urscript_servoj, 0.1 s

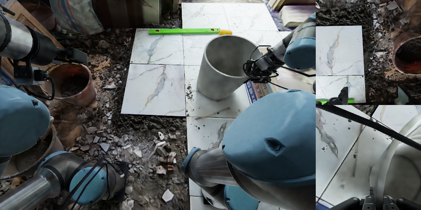R joints 55 -88 105 -102 -81 24, 481 -384 220, 3 18 -98, 86 49 12, 7. L joints 72 -127 113 -104 -82 -16, 374 317 431, 49 -1 -87, 0 100 -1, 87. Camera 68 9 770, 43 5 -90, 6 -100 -2
servoj([0.9547, -1.5365, 1.8383, -1.7861, -1.4076, 0.4211]) # right
rq_move(233) # right
servoj([1.2517, -2.2199, 1.9671, -1.8167, -1.4269, -0.2801]) # left
rq_move(2) # left

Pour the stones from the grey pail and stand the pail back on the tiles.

servoj([0.9545, -1.5341, 1.8430, -1.7923, -1.4074, 0.4210]) # right
rq_move(118) # right
